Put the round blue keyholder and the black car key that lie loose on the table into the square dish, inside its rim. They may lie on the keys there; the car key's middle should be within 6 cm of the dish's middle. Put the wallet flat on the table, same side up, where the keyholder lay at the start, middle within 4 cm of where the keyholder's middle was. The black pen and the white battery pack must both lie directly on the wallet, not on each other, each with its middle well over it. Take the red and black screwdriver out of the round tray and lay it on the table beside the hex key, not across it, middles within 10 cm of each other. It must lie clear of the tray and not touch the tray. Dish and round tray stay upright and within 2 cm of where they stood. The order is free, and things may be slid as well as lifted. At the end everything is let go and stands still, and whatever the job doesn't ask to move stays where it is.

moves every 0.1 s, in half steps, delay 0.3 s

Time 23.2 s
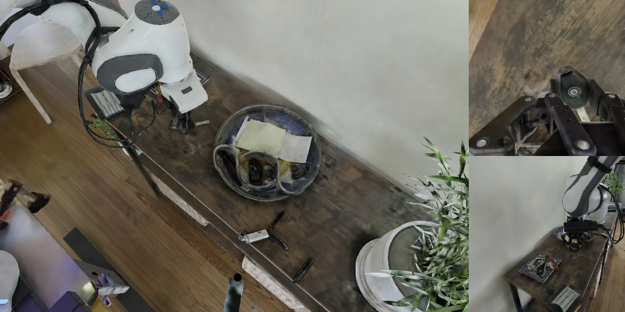C563 R467666360499600500517500598035e391529308

R475486557495512496490
R478494567495514496490
R474498580495514496490
R481502568495512496490
R480504572495512496490
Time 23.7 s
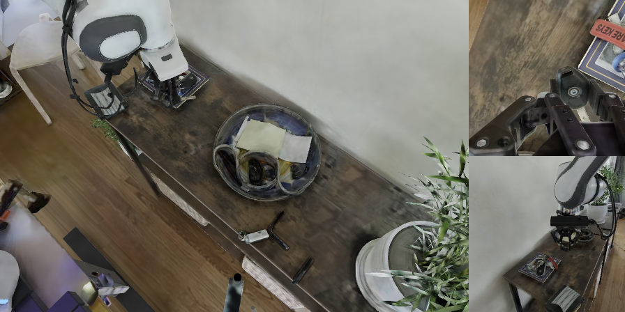C563 R459659373498600502524499597035e386527307

R480504576495514496490
R477502588497514497490
R481502574497512497490
R479508578497512497490
R478512582496514498490
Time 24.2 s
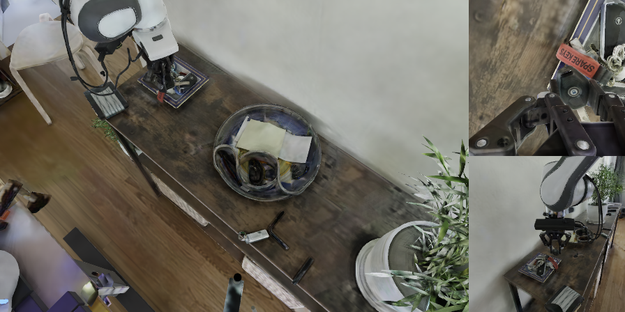C563 R454658386499600501528499596035e385530313

R476514585496516498490
R481514574499514497490
R484526561499512497490
R489532545499510497490
R491534535499510497490
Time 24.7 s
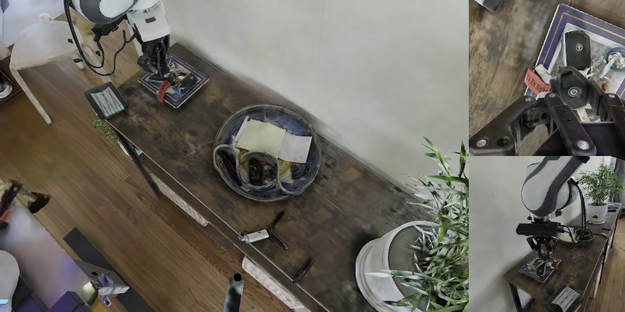C563 R449660400499600500533501595035e383536319

R494530530501508498490
R494524528501508498490
R499520523501508498490
R500518520503508499490
R499518517503508499490
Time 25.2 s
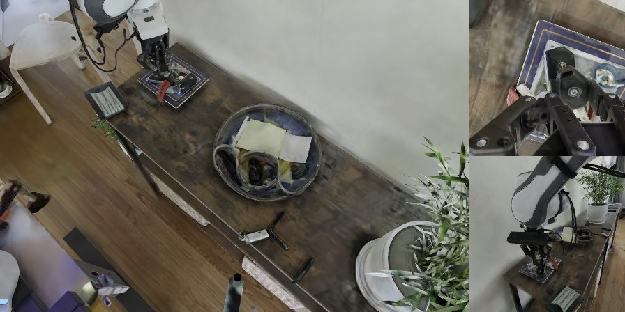C563 R447665405499600499535502594035e383541324

R500518515503508497490
R502516516503506497490
R502510516503506497490
R504506517504506495490
R504502517504506495490
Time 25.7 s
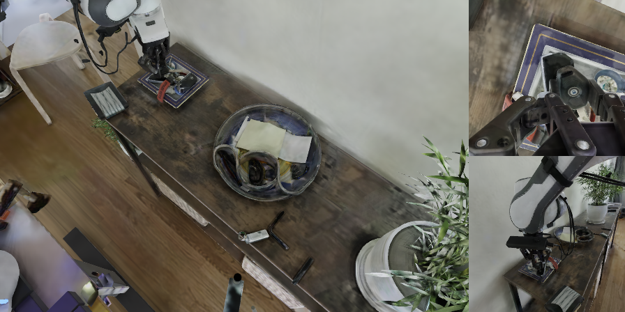C563 R446669406498600498535503594035e383544326

R504500517504506495490
R504500517504506495490
R504500517504506495490
R503502514503506497490
R500502509
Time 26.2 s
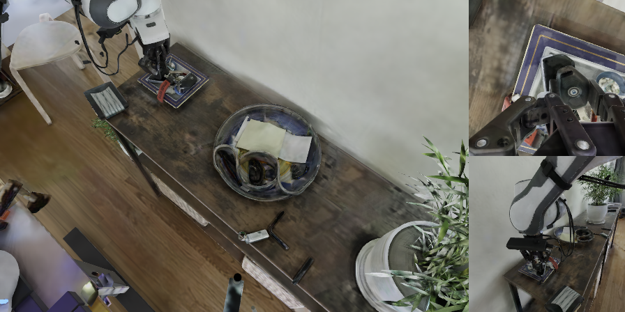C563 R446670406498600498535503594035e383544327

R500502504
hold
hold
hold
hold
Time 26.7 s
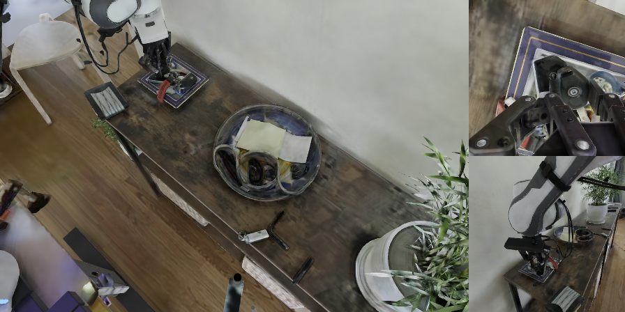C563 R446670408500600499538501593035e383545327

R498498499500500500514
R498498499500498500512
R498498499500498500512
R500498500500500500507
hold
hold
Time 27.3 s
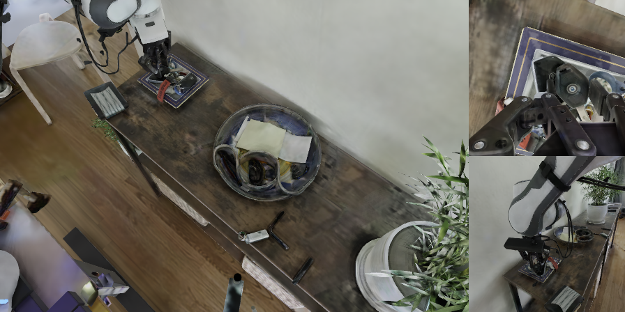C563 R446670408500600499538501592044e383545327

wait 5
R497474497
R491450496
R464438493500504500500
R434434487499510502500
R417442475497512503500
R402460464495518502500
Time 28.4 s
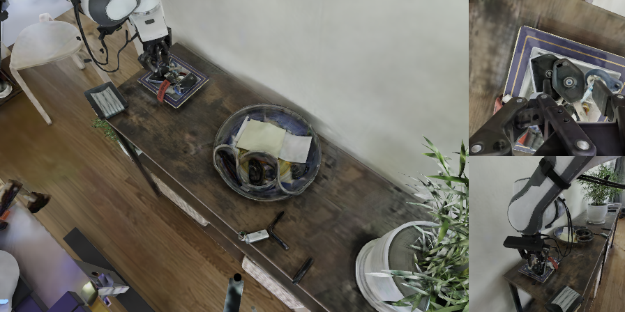C563 R447668410501600501538499592047e382544326

R397474455493524501500
R396484453493528501500
R397490455496530500500
R400492459496530498500
R404492460498530499500
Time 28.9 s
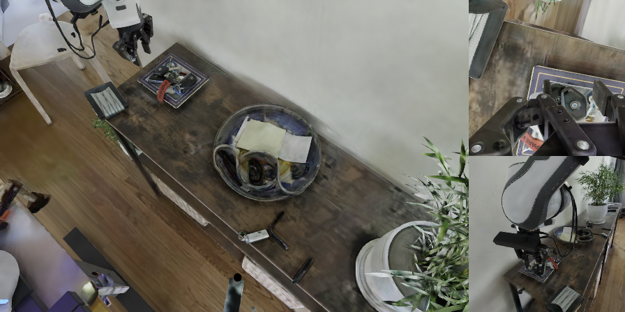C563 R432660410500600501548499588047e375537322

R404492460498532499500
R404494460499532497500
R407494462499530497500
R435494465499520497500
R444500467499518497500
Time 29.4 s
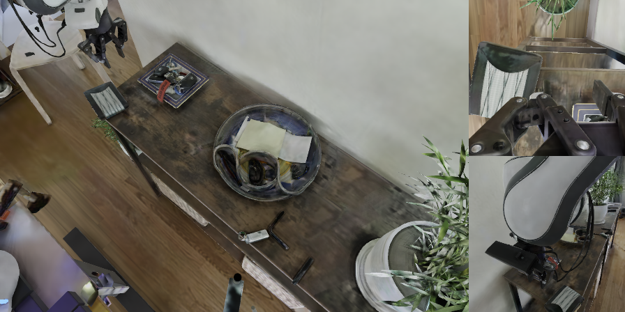C563 R413660407499600500565501576047e368532318

R456504470499518497500
R460508472499518497500
R461508474499514497500
R466506477501510498500
R478508480500506500500
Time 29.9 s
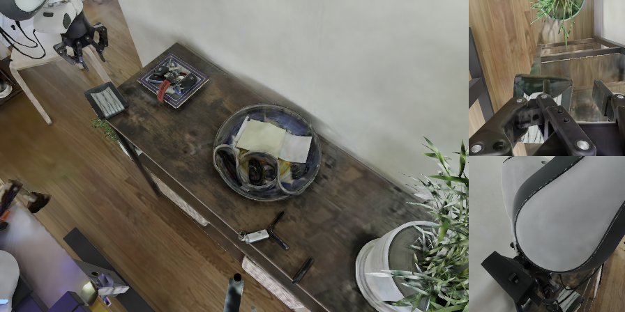C563 R400661405499600500576501565047e363529314

R486510481
R491512485
R490514487500504500500
R487518490
R486520492
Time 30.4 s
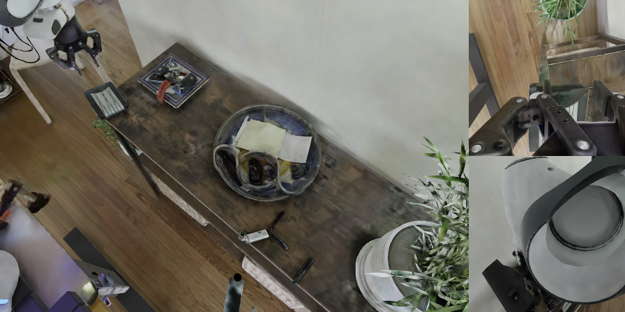C563 R396663403500600499579500561047e361529314

R490518493
R492514494
R493510495
R493508495
R493506495
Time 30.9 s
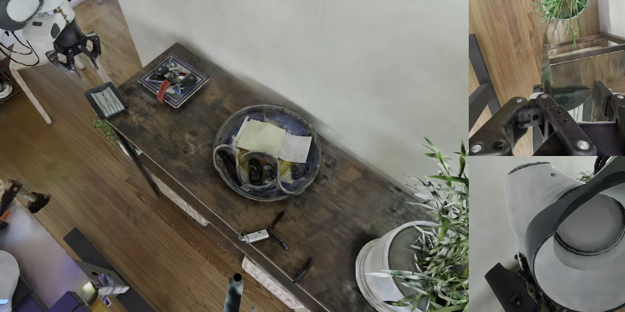C563 R395665402500600499580501560047e360529314

R493506495
R495506496
R497504497
hold
hold
hold
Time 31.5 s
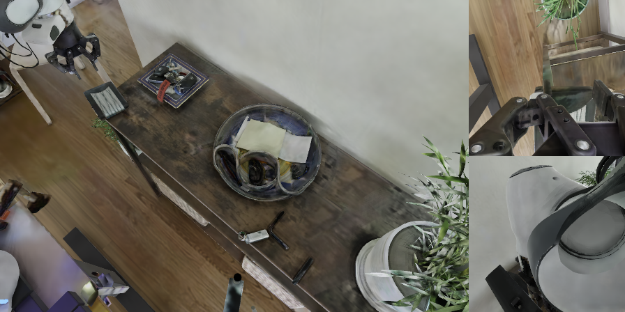C563 R394666402500600499580500560047e360530314

hold
hold
hold
hold
R500520504
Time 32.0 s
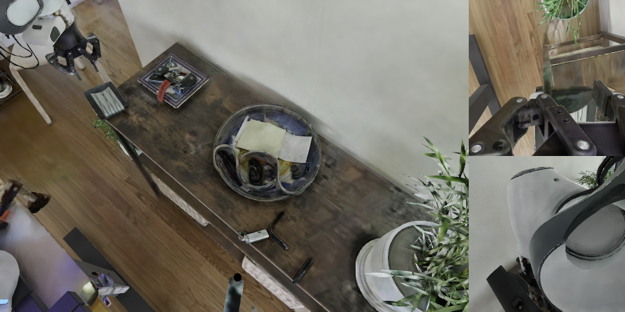C563 R394667402500600499580500560047e360530315

R501542507
R503558508
R508568508501496498500
R509562508499494497500
R509554510499492497500
R516530494500492500500
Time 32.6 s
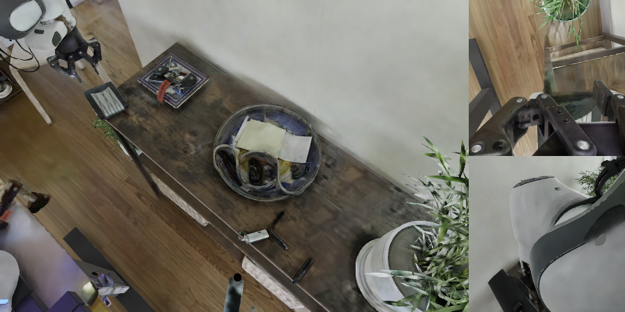C563 R394670402499600500581501558047e361531316

R524508475500492500500
R539498456500488500500
R550492439500484500500
R558490427500478500500
R564488419500474500500
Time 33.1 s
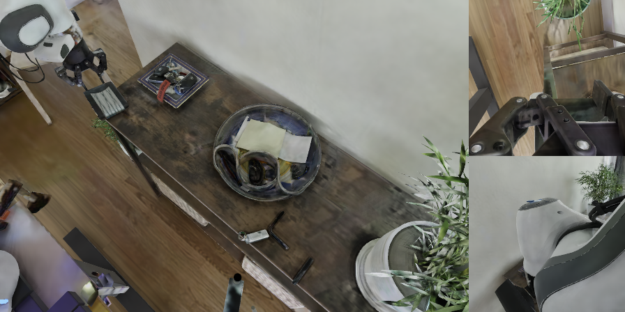C563 R395678400500600500581500559047e361534320

R567488416499470502500
R568488414499470502500
R573488418500468500500
R573488423500468500500
R574488425500468500500
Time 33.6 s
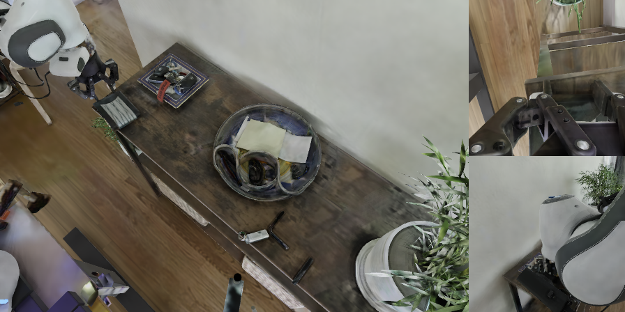C563 R407678389500600500575500567047e366531317

R575488428500468500500
R577490433500466500500
R578492436500466500500
R580492441498466499500
R577494448498468499500
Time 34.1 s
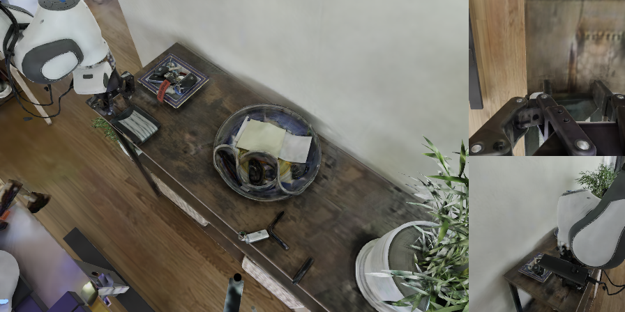C563 R421677376500600500564500577047e374528313

R558494462498474499500
R550496471498476499500
R543498477498478499500
R541498481498480499500
R539498484498482499500
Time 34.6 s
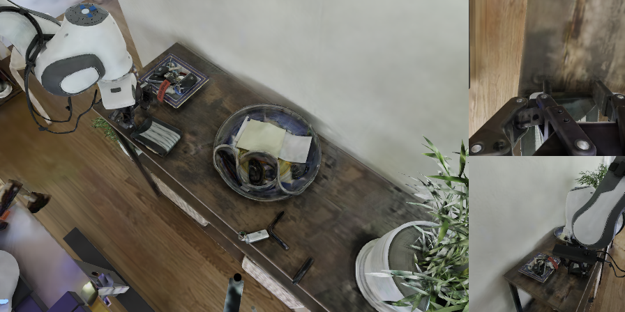C563 R435677367500600501553500585047e381527310

R535498489498484499500
R531500489498486499500
R528500490498488499500
R528502490498490499500
R528502490497492501500
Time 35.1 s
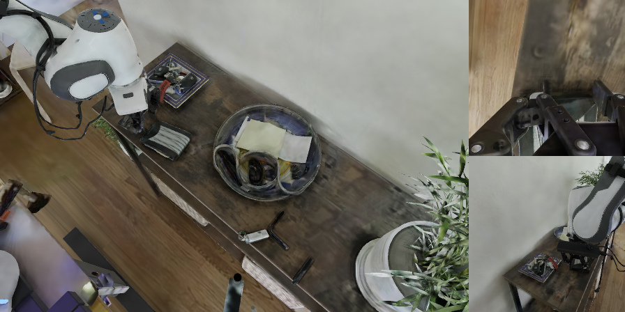C563 R441677364500600501547499588047e384527309

R528504490497492501500
R523504492496492500500
R518504495496492500500
R512506497496492500500
R510506498496490500500
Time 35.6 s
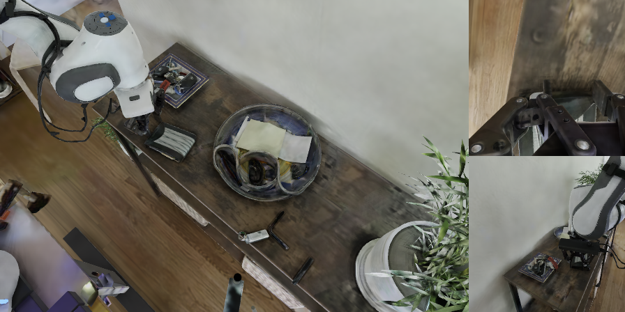C563 R445677362500600502547499588047e385527309

R510506498496490500500
R510506498496492500500
R510506498496494500500
R508506497496496500500
R506504496
R504502495
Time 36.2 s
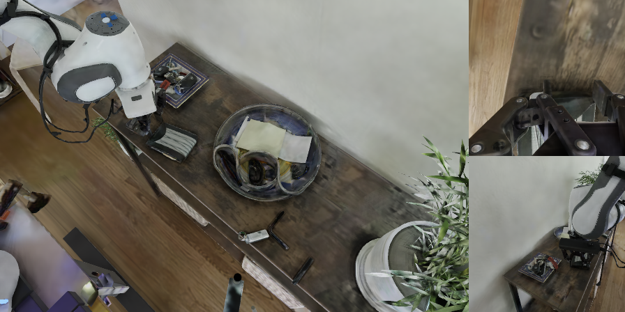C563 R445677362500600501545499589047e386527309

R502500496
hold
hold
hold
hold
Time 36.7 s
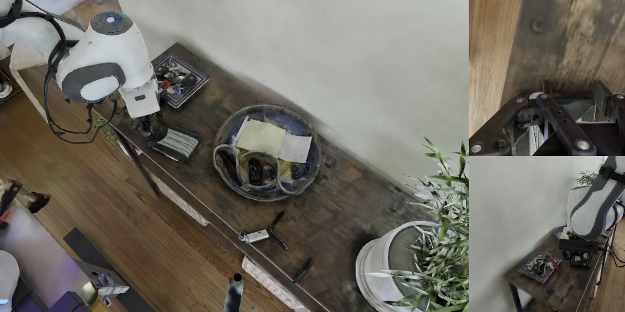C563 R447678362500600500544500590047e386528310

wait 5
R487474505
R476448511
R492416494502494501488
R509392474501492503488
R530410446503488503490
R542438429503488503500
R545466421503484503500
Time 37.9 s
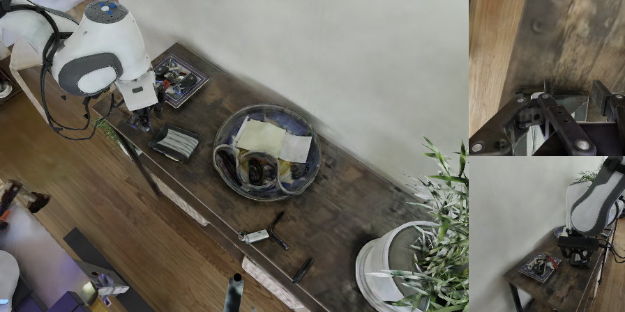C563 R447672363501600498539501592041e384526307

R532486437501486503500
R534494441501484503500
R538496442501482503500
R548496436501478503500
R539496445501484503500
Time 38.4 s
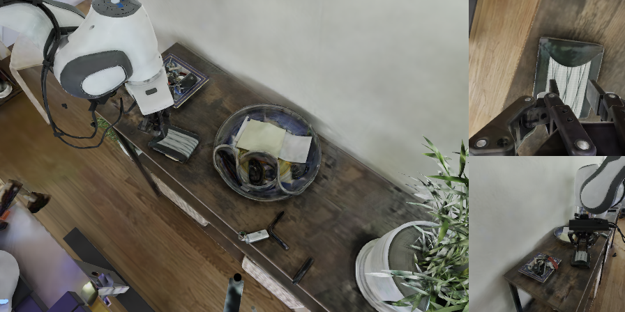C563 R457662351501600498532502595035e386521297

R544496445500484500500
R546496444500482500500
R553496438500478500500
R546496450502484501500
R551496448500484500500
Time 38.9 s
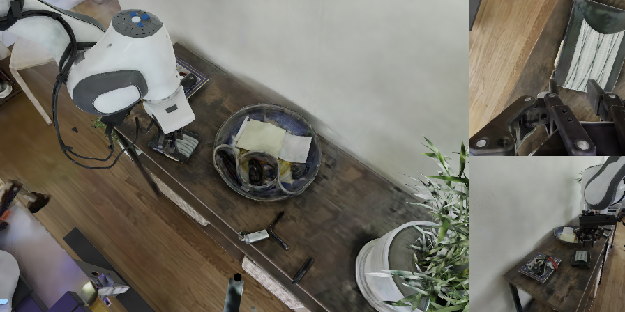C563 R466662340500600497522503598035e390521295

R555496448499482502500
R562498442499478502500
R553500453500484500500
R556504450500484500500
R559506449498482499500
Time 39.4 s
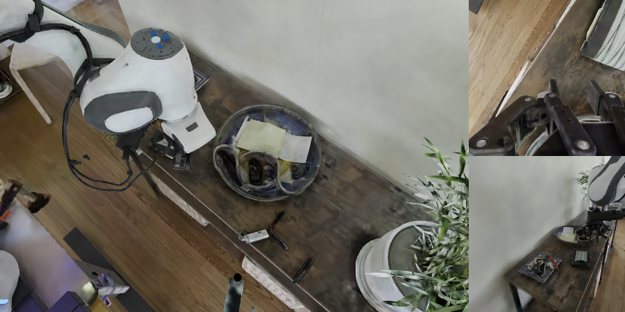C563 R474662329500600496511504599035e393521293

R568506444497480501500
R556506457499484502500
R559506456499484502500
R561508455500482500500
R568508449500480500500
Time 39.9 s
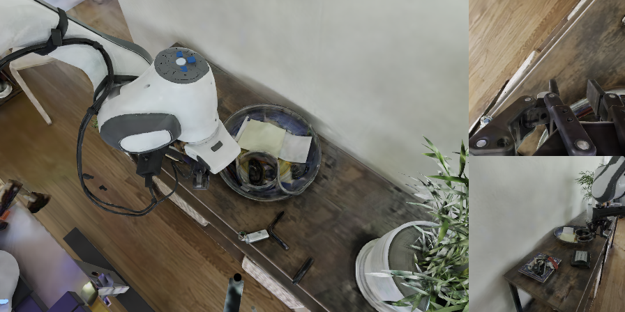C563 R485661317501600495499505600035e397522291

R556510461502484501500
R557512459502484501500
R561514459502484501500
R568516453502482501500
R557516464502486501500
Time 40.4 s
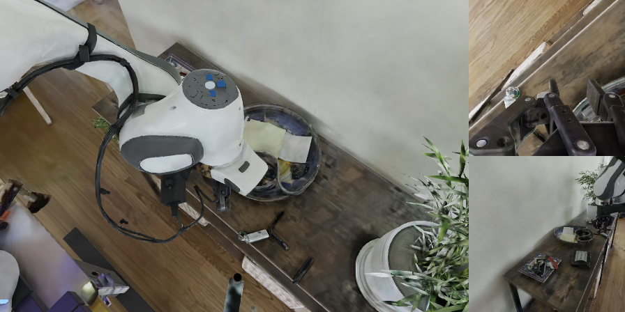C563 R495661305501600493488507599035e402524291

R554522467504486502500
R551526474504486502500
R547526477504488502500
R544526480504490502500
R539522486504492502500
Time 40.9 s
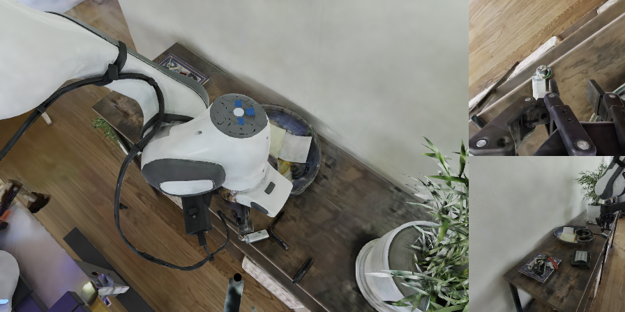C563 R504662295502600492478508597035e408527290

R534522493504494502500
R529520498
R526520500
R524518500
R522518499
